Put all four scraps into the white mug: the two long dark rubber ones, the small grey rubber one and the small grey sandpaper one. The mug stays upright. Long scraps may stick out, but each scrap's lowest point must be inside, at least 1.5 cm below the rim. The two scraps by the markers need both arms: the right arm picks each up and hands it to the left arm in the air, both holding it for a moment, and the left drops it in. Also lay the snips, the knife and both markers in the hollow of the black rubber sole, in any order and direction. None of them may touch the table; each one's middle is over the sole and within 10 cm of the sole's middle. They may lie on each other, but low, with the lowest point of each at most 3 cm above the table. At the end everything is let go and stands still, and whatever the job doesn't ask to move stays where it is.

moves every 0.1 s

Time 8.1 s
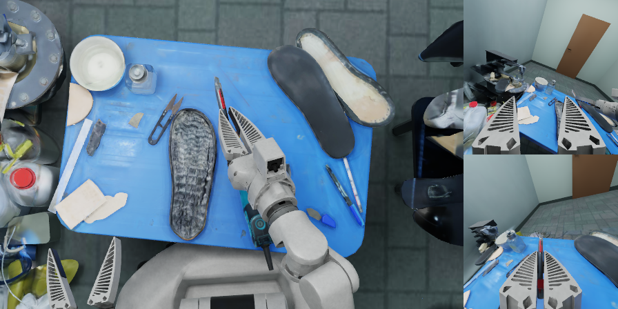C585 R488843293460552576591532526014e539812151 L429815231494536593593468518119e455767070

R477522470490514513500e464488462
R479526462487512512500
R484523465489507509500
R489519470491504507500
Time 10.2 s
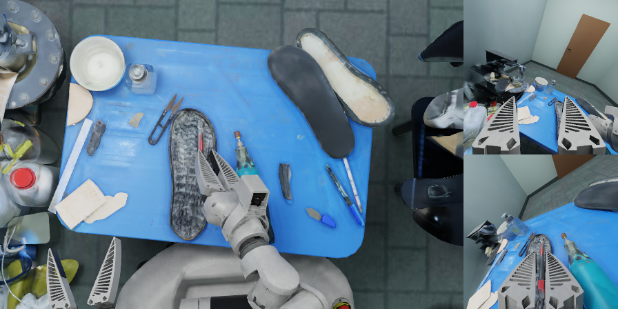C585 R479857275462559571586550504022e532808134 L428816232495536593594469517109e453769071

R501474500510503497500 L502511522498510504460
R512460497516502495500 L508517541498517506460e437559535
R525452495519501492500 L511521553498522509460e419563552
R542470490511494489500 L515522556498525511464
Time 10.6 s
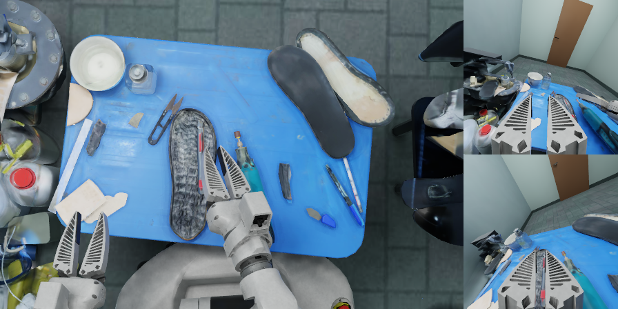C585 R486841275468546583590541513022e541808126 L431826246513541590598479495035e431788086

R555490486502488488500 L519521554498525511488
R560502484497485486500 L524521549497524512500
R558507483495485485500 L527523546496523513500
R557507484495485485500 L527527544496520513500
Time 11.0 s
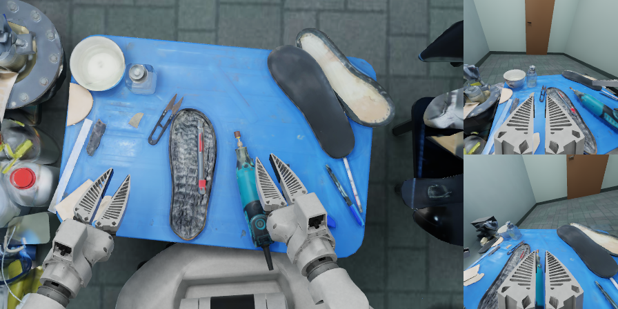C585 R512841270462555575593525529022e561810130 L443837264536550579593492463028e405797114

R557506485496485485500 L524530543496517512500
R559507486496486485500 L519534541496511509500
R560508486496487485500 L514537541496505508500
R551509487497489487500e565472504 L510532534497501505500
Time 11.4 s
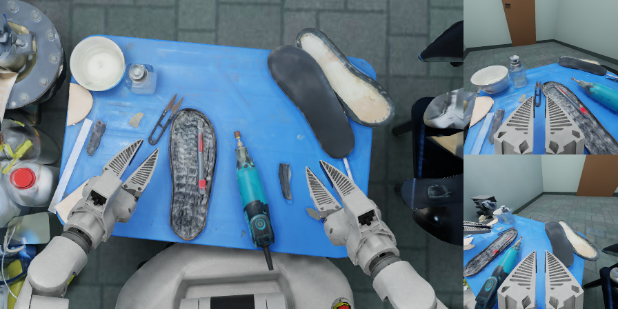C585 R536842267461565566589508544022e585806137 L453853278541560569587499450028e397799138

R541511486497491489500e555469498 L505525529497500504500
R529508490498494492500 L504517520498500502500
R519506492498496495500 L501510516499499502500
R509504495499498497500 L500505509
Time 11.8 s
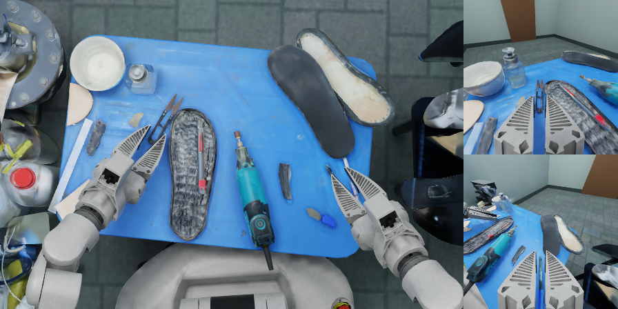C585 R546844264463570561586501551022e599798136 L455860285539563567587500450028e399800148

R504503497 L499501504
R501502498e504496498 L498501501
R500501498 L498502500
R500502498 L498502500
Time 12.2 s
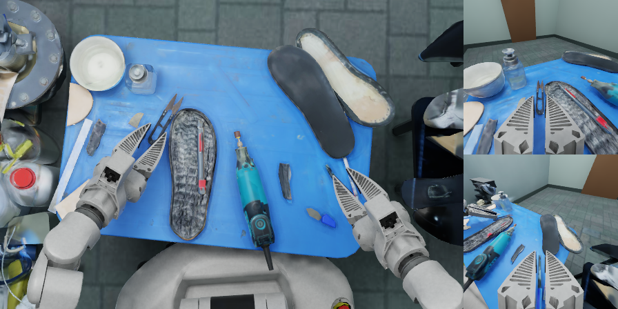C585 R547844263463570561586500551022e600797136 L455860286539563567587500450028e399800148

R500502498 L498502500
hold
hold
hold
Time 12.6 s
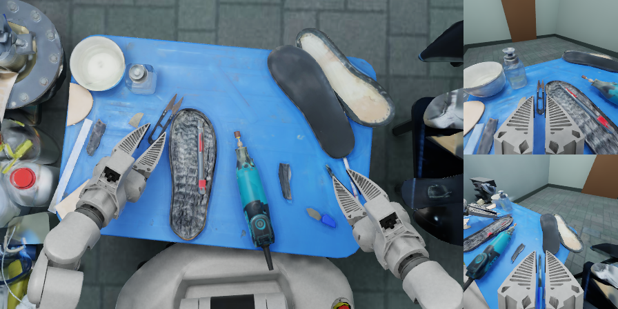C585 R547844263463570561586500551022e600797136 L455860286538563567587500451028e399800148

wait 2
L499501498
L499502496
L499503496
L499501497
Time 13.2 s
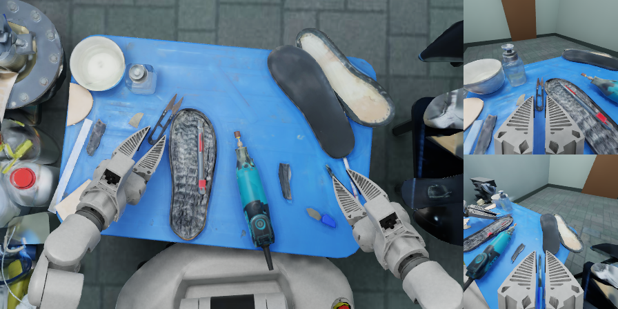C585 R547844263463570561586500551022e600797136 L455862284538564567587500451028e399800147

L499501499
L500502501
L500502501
L501503501
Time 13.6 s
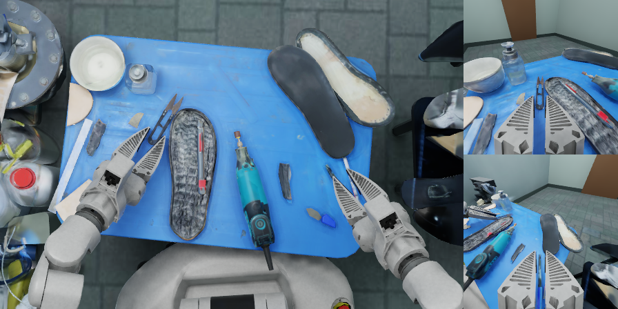C585 R547844263463570561586500551022e600797136 L455863284538564567587500451028e399800147

L501503501
L500502501
L500501500
L500500500
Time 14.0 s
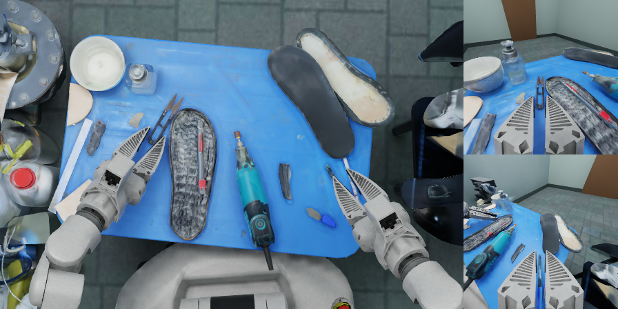C585 R547844263463570561586500551022e600797136 L454864284538563567587500451028e400800147

hold
hold
hold
L500500500500500500483
L500500500500500499483
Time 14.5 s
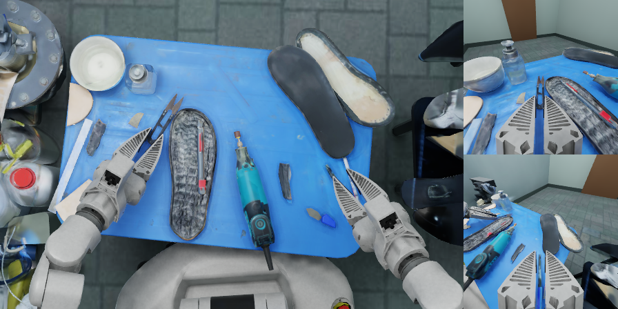C585 R547844263463570561586500551022e600797136 L454864284538563568587500451019e400801147

L501500500500500499492
L501500500500500500492
L501500499500500500492
hold
L501490499499497498509
L501479498499493497500
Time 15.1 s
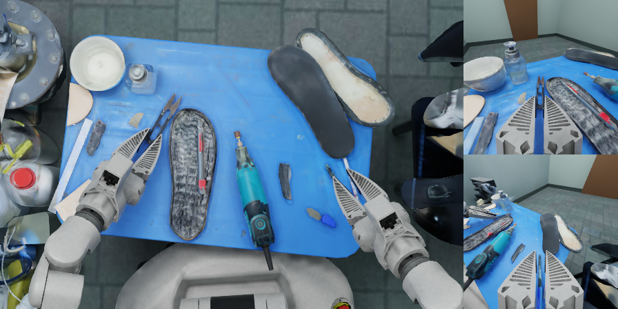C585 R547844263463570561586500551022e600797136 L453861284536563568589499454019e402802145

L509472490498486495500
L517472481497482492500
L526484470497480490500
L528495464498479490500
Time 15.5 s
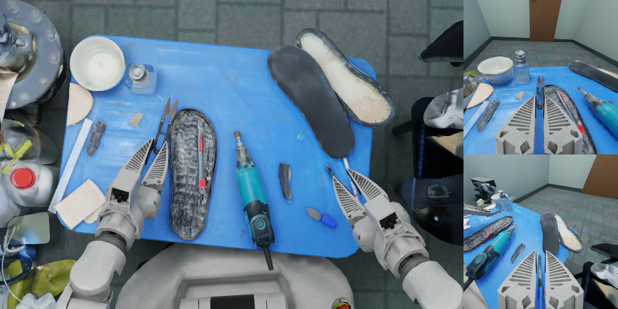C585 R547844263463570561586500551022e600797136 L459853277523562575597490478020e418809136

L525504466498482491500
L520507471498485492500
L513508481500489495500
L508509486500491496500
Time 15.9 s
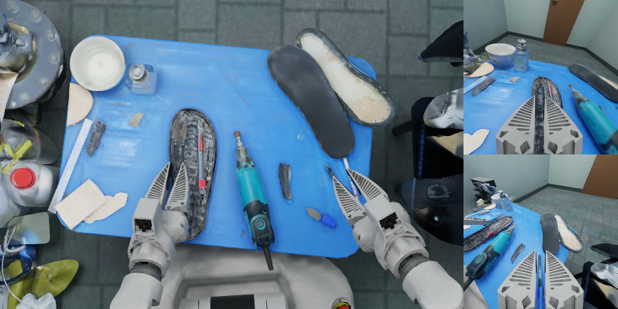C585 R547844263463570561586500551022e600797136 L467856267514562577598481497020e437811122

L503509492500494498500
L502506496500496498500
L500502499500498499514
L499500500500499500507e497500499
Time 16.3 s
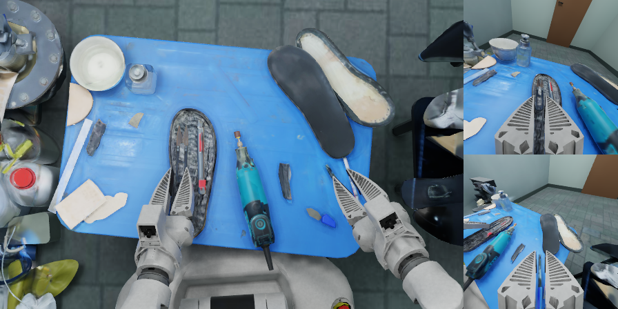C585 R547844263463570561586500551022e600797136 L467858265512562577598479502027e441810118

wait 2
L501498501
L501498501
L501498501
hold
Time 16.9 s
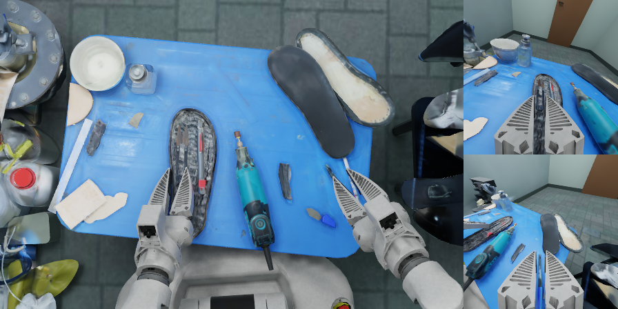C585 R547844263463570561586500551022e600797136 L467858265511562578598479503027e439810119

hold
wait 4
L496491505502503501500
L492483509503507503500
L480480523502513505500
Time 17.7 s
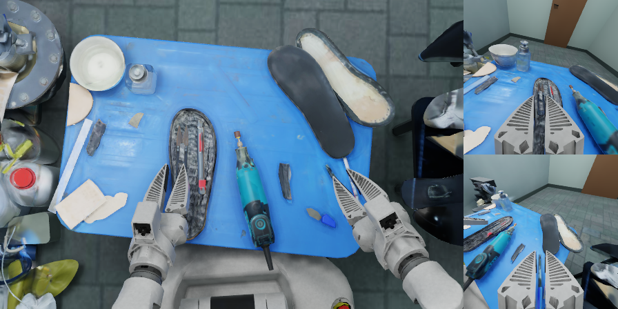C585 R547844263463570561586500551022e600797136 L465854268515561578598481495027e433810123

L471481535501518507500
L465483543502519509500
L463486544502519509500
L462498543502519509500
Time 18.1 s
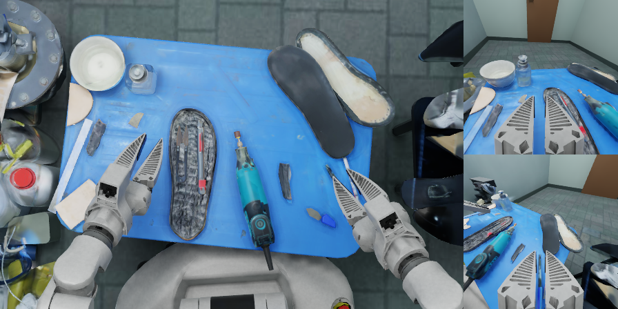C585 R547844263463570561586500551022e600797136 L453850283530562572594491468027e409806142

L461506543503520510500
L472518529503514507500
L480523517502507505500
L492523506501504503500
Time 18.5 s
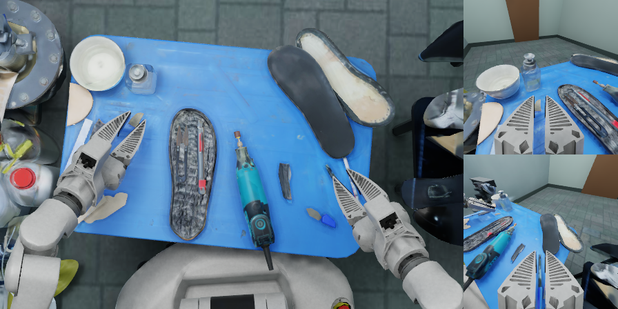C585 R547844263463570561586500551022e600797136 L445857292538563568588499452027e395796153

L495516503
L497508501
L498504500
L499502500
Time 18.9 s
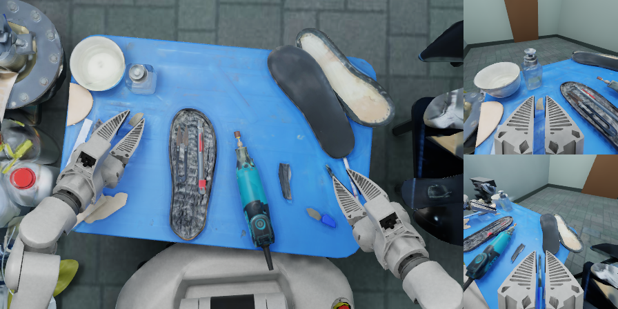C585 R547844263463570561586500551022e600797136 L444860293538563568587500451027e395796153

hold
hold
hold
hold
L500504499
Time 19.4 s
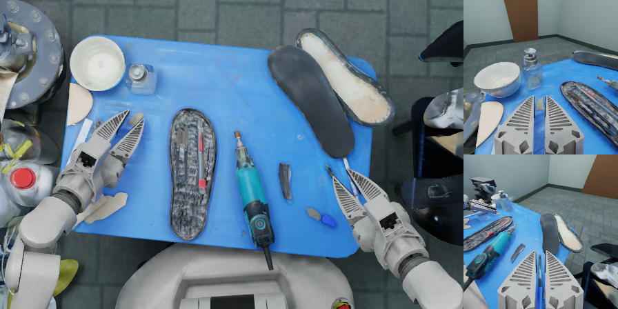C585 R547844263463570561586500551022e600797136 L444860293538563568587500451027e395796153

L499506499500501500500
L499507500
L498506500500501500500
L499505501
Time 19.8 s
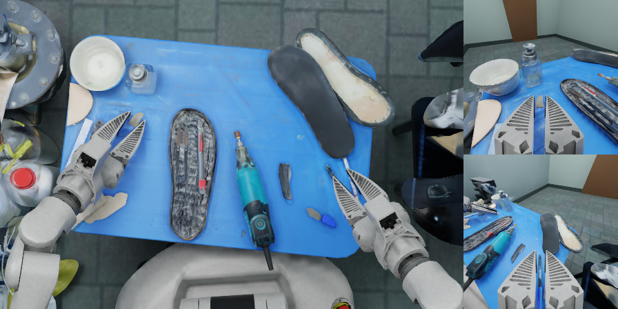C585 R547844263463570561586500551022e600797136 L444863292539563567587500450027e395796153

L499504501
L500503501
L500502501
hold
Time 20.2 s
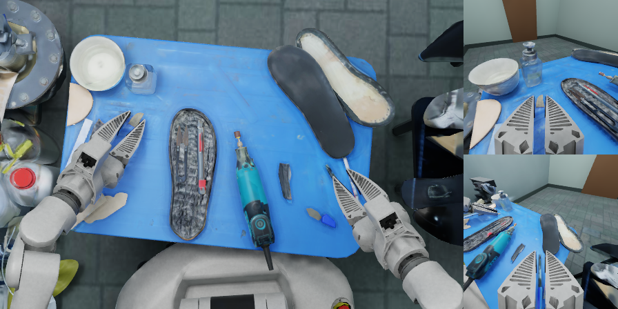C585 R547844263463570561586500551022e600797136 L444864293539562567586500450027e395796153

L499502500500500500483
L499502500500500500483
L501501499499501500493
hold
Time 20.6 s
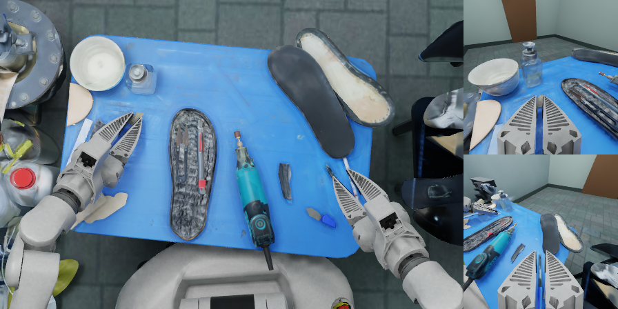C585 R547844263463570561586500551022e600797136 L444864293540562567586500449014e395796153

hold
L499501499
L499501499500499500506
hold
hold
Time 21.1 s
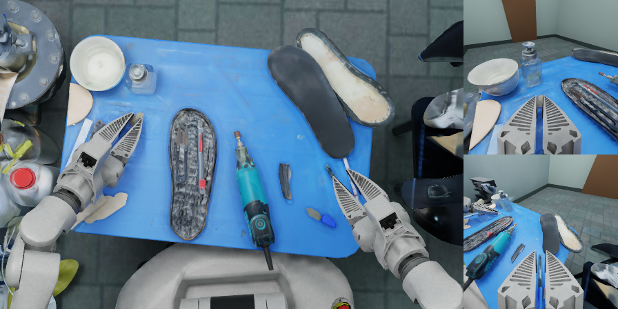C585 R547844263463570561586500551022e600797136 L444864293539562567586500449014e395796153

hold
hold
L499489500500500500509
L499476500
L502454501502500499500
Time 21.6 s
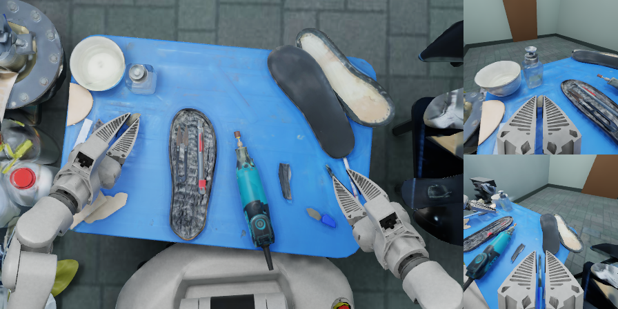C585 R547844263463570561586500551022e600797136 L443858292539563567587500450014e394795153

L504440502504500498500
L502437503504501498500
L500438504503501498500
L485449517500500500500
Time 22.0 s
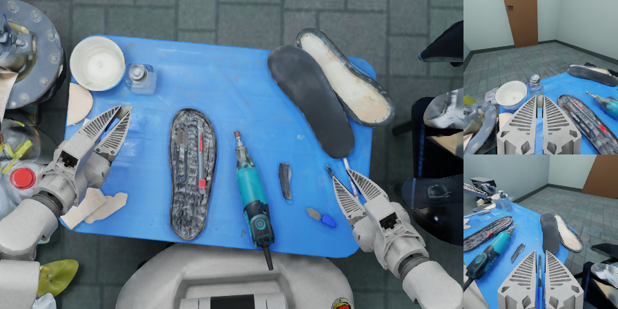C585 R547844263463570561586500551022e600797136 L441836293540561569587500450014e390791156

L472461527497499502500
L467474543494498504500
L471483553492499506500
L478493559492498507500
